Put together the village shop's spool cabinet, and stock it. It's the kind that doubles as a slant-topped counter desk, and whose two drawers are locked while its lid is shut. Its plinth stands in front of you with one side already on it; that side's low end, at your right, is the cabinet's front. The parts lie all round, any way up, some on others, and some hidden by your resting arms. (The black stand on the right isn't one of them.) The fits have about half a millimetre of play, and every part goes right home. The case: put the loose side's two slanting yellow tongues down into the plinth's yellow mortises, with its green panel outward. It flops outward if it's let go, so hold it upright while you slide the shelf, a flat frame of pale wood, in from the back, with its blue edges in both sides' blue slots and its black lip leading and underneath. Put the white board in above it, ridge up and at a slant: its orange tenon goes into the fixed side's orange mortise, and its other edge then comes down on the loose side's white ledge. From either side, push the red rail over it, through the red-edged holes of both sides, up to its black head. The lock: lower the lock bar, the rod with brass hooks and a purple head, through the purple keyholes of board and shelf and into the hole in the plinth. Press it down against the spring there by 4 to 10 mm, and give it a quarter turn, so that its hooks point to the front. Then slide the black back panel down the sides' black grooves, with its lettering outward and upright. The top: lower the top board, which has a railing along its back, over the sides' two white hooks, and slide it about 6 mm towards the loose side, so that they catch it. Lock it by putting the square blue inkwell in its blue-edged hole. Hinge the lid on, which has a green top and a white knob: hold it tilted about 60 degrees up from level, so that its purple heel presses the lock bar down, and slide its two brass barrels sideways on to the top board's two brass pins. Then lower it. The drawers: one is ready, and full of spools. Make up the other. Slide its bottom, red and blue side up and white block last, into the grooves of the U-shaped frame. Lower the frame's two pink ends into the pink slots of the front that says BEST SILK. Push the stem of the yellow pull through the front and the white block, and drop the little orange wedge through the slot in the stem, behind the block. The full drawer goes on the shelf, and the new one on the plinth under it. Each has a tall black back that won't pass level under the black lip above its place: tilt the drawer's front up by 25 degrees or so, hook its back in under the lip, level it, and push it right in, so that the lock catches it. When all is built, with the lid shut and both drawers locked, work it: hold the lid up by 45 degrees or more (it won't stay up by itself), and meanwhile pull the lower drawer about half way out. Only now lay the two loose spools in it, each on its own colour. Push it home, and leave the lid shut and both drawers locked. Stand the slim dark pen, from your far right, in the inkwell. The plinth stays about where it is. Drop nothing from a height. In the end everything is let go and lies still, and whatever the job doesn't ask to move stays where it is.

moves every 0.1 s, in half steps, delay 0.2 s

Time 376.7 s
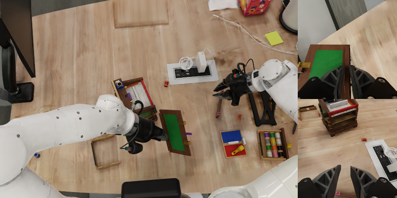C566 R564746366437577510514500599018e606661289 L513724313567574493431566530008e423625278

L478430587576544503493e475504476
L474446593578542507493
L470468594575538513493
L470482592575534517493
L470496590575530523493
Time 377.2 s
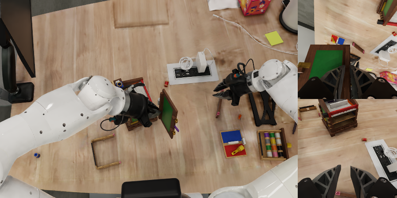C566 R564746366437577510514500599018e606661289 L508706332566573514459520589008e415626271

L470502590574528527493
L470510586570526533493
L471516584570522538493e555476512
L475528577567520542493e573472519
L478540569565518548493
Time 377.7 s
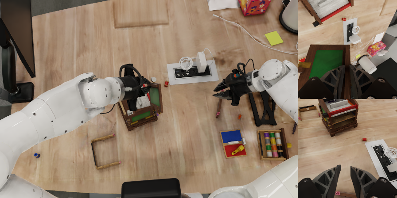C566 R564746366437577510514500599018e606661289 L499705358558566548494444583008e419625273

L481562551561516554493
L484580535558514558493
L487582515549510553493
L486578503541508549493
L486562495524504532493
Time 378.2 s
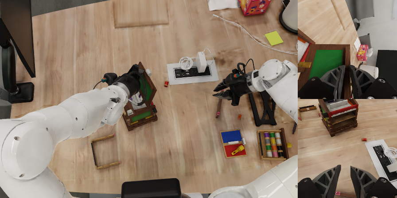C566 R564746366437577510514500599018e606661289 L493715374539550577537414537008e438622281

L487552489507502516493e538520528
L490524495e519508511
L498508498
hold
hold
